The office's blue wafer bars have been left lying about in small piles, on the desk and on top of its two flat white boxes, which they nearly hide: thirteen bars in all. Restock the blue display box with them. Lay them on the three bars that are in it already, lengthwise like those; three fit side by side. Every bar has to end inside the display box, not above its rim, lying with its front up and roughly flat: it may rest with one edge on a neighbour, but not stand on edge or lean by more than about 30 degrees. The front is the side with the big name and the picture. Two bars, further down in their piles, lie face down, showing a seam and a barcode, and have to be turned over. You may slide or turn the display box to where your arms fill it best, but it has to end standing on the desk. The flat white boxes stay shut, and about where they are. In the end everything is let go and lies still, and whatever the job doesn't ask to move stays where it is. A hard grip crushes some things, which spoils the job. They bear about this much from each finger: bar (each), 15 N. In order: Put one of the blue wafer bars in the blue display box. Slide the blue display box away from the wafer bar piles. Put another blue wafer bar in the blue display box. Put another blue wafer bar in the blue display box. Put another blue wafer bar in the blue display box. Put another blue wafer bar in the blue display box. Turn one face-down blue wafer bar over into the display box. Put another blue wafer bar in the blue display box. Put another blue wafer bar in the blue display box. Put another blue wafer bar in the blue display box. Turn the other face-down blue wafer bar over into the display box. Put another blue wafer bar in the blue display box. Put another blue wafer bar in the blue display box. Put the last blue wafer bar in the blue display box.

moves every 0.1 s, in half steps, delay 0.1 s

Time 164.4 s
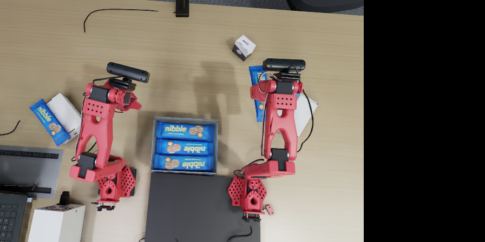C575 R552643307501596528401505488035 L467639303507595530424485564043

R452492481498462496500 L439508528498460498505
R454492479499460494500 L436510525500458498500
R454492479500460496500 L434510519498458498500
R453494477500462496500 L431510513498460498500
R455494476500462496500 L431510509500458498500
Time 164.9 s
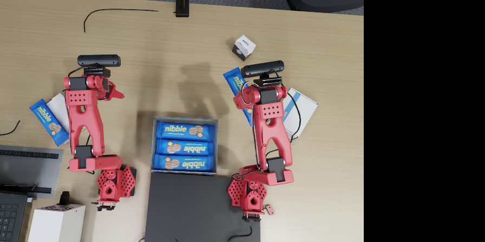C575 R539640302495595530411510455035 L451641309498596529407487534048

R455498472498462496500 L428512505500458498500
R453498473500460496500 L428512501498460498500
R453498471500460496500 L427512495500460498500
R453500469500462496500 L427512491500458498500
R472504481498478496500 L457508494498474498500
